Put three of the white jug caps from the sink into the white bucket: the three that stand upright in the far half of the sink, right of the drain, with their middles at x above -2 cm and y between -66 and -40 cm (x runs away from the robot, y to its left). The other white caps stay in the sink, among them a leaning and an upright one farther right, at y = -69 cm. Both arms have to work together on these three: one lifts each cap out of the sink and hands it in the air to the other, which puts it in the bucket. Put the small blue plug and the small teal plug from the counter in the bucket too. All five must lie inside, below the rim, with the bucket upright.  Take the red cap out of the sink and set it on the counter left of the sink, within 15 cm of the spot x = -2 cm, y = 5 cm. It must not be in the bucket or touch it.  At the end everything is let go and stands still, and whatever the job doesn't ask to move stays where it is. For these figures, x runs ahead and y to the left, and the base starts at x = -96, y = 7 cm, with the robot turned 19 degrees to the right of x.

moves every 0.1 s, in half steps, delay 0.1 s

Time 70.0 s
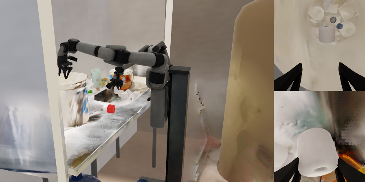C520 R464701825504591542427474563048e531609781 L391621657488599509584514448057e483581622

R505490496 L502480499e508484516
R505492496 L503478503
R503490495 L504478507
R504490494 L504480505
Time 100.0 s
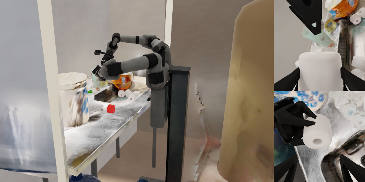C520 R446633753477566429459560569067e537590778 L438642744488532594574565487046e473599621

R525478544509498501500 L474466447485494494490
R526482542509498503500 L477450451482494495490e537462465
R522488529508496504500 L482450459484496497490e532468470
R524492528509496503500 L484450457484494497490
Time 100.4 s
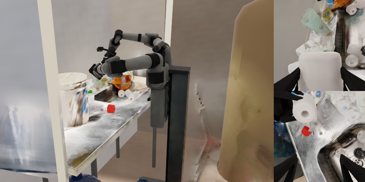C520 R450629761477569432457556571067e541588778 L433638734486543589577561482046e479593615

R528498527511492503500 L482456451481494494490
R525498525511494503500 L484450459484494497490
R526498527511494503500 L482446459484494497490
R530498526511492503500 L478450452481494494490
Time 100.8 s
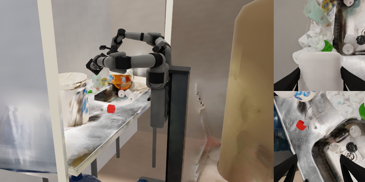C520 R454629768477574436453549573067e546587778 L430630724485556582580555477046e485587612

R527498525511494503500 L477448457484494497490
R528498527511494503500 L480448458484494497490
R530498528511494503500 L481450456481494494490
R527500525511494503500 L481450460484494497490
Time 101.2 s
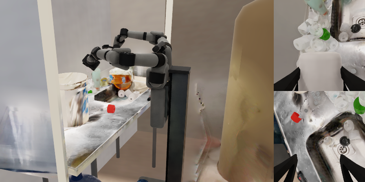C520 R459629773478578441449542575067e551586777 L425622715484568572583548473046e490582611

R528498529511494503500 L482454459485494499490
R531498530513492502500 L480460452482494495490
R523498520509496501500 L475460449482494495490e504492501
R510498505 L477464455482494497490e501494502
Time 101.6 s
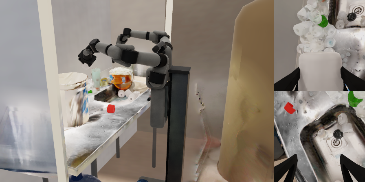C520 R464629780478582447446535577067e556585777 L420614704483577562587541472046e493579611

R503500495 L482478458484496497490
R502500493 L477488451484494495490
R502500493 L481484454484496495490
R502500493 L482482458484498497490
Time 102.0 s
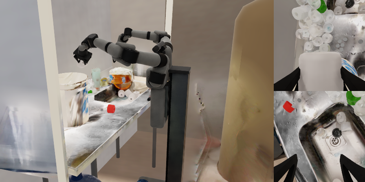C520 R465629781478582448446534577067e557585777 L415611693484584551589535471046e494578611

L480484458485498499490
L479488456485496499490
L482492458484496497490
L482494459484498497490
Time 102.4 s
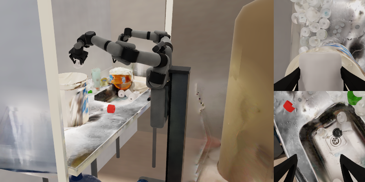C520 R465629780479583448446534577067e557585777 L410609682484590540591528471046e493577612

L480498458484498497490
L480498458486500496490
L482500458486500496490
L480500458485498499490
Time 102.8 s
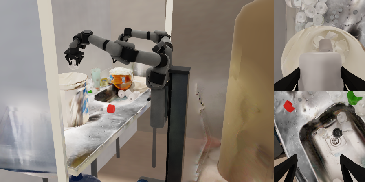C520 R465629780479583448446534577067e557585777 L406609671486595529593522472046e493576614

L489498478491500499490
L491500484493502498490
L489502480491502499490
L486502477491500499490
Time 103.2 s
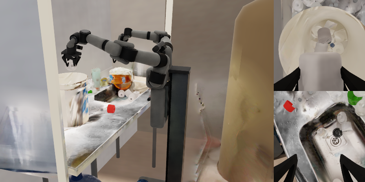C520 R465629780479583448446534577067e557585777 L403609664487597522594519472046e492576615

L492502490
L494500496496504499490
L496500495496504499490e499492515
L494500494496502499490e501490516
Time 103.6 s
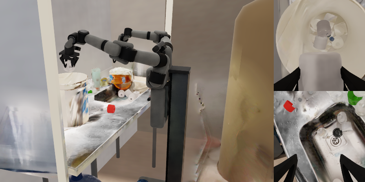C520 R465629780479583448446534577067e557585777 L401609660488598517595517472046e491576616

L496500495496502499490
L496492501498504501490
L497496497497502499490
L494498496
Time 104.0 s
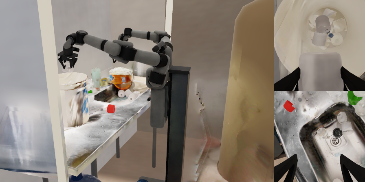C520 R465629780479583448446534577067e557585777 L400610657489598515595515473046e491576618

L497496505
L501496508e502492512
L501498508e503492510
L501496510
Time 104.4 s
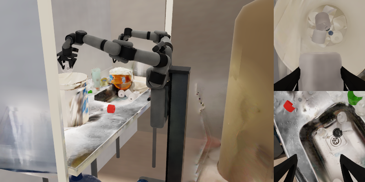C520 R465629780479583448446534577067e557585777 L400610655490599513595514473046e491576618

L501492515
L500492513
L501496508
L500498506
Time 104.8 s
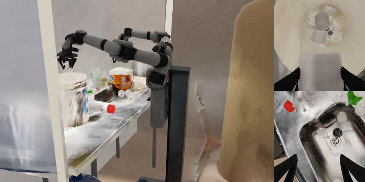C520 R465629780479583448446534577067e557585777 L400610656490599514595514473046e491575619

hold
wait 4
L508520498493492492490
L513538496488484483490
L518556492486478477490
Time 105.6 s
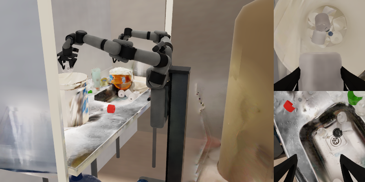C520 R465629780479583448446534577067e557585777 L400611656491599512596512475046e490575620

L518558492484476476490
L519560487484476476490
L516560492486480477490
L513564489490484482490e487504525
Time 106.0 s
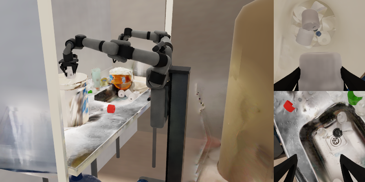C520 R465629780479583448446534577067e557585777 L404622656505600503599495489046e488576624

L509564489492488488490e492504520
L503558497496492495490
L501552504
L503562497
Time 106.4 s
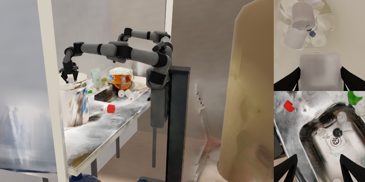C520 R465629780479583448446534577067e557585777 L405633655511599499599489496046e485577627

L503570491498496494490
L502566487499494496490
L501566491
L504564492
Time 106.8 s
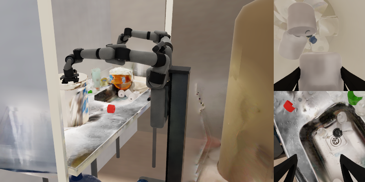C520 R465629780479583448446534577067e557585777 L405645656512599499599488496046e483580626

L503562491
L503556491
L503552491
L503534491499498498514
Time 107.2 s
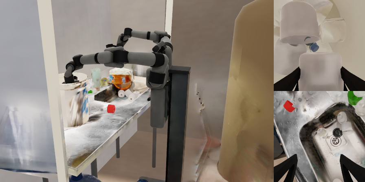C520 R465629780479583448446534577067e557585777 L405656656512599499599488496046e481583625

L505516490499498498512e499498504
L504504492499498498509e502494506
L498498494
L497494503
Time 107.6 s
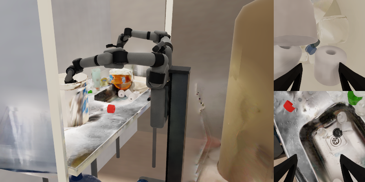C520 R465629780479583448446534577067e557585777 L406661654514599498599486497056e481584625

hold
L501464497
L501428497
L496396499
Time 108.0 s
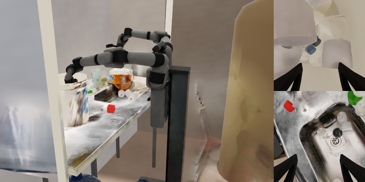C520 R465629780479583448446534577067e557585777 L406657654515599499599485497056e481583626

L496388501
L498392501
L500392500
L499392503499502504500
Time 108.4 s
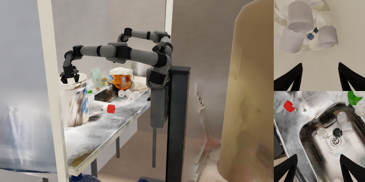C520 R465629780479583448446534577067e557585777 L406636654514599499599486497056e485577629

L497392503502504506500
L490408508506514513500
L483410518510522524500
L485438518513524525500
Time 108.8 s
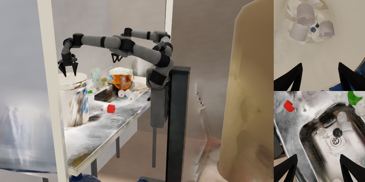C520 R465629780479583448446534577067e557585777 L404617655508600502599492491056e490572636

L481466500512520523500
L482476495513520521500
L482474504513520521500
L490484503508512512500
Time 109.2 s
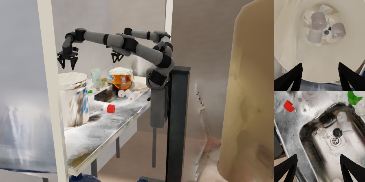C520 R466629780479583448446534577067e557585777 L400609657492599510596510474056e493570633

L497496499
hold
hold
hold
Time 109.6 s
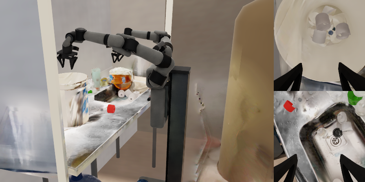C520 R466629780479583448446534577067e557585777 L400608657489599512595514472056e494570631

hold
hold
hold
hold
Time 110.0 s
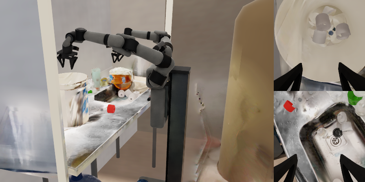C520 R466629780479583448446534577067e557585777 L400608657489599512595514471056e494570631

hold
hold
hold
hold
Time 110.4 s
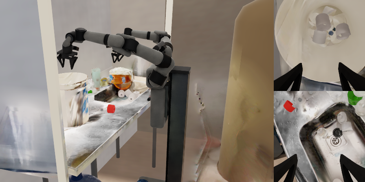C520 R466629780479583448446534577067e557585777 L400608657489599512595514471056e494570631

hold
hold
hold
hold
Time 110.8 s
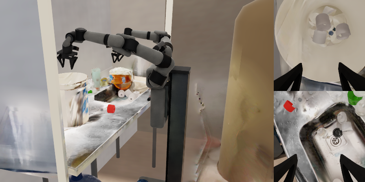C520 R466629780479583448446534577067e557585777 L400608657489599512595514471056e494570631

done
